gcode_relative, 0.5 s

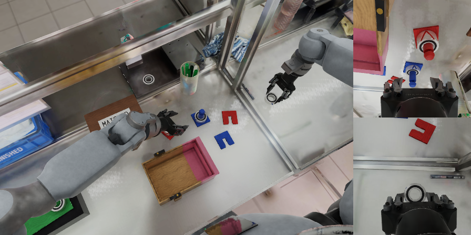R 419 -491 49, -5 22 -97, 99 11 -3, 52. L 463 -91 105, 16 -66 -74, 97 24 0, 64. Camera 129 85 988, 37 -17 -91, -42 -91 0

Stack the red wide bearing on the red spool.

T1 G91 G1 X4.3 Y118.5 Z21.7 A-2.8 B-0.8 C-33.1 S39.6
T2 G91 G1 X-23.0 Y128.9 Z10.4 A3.4 B0.3 C-3.1 S64.4
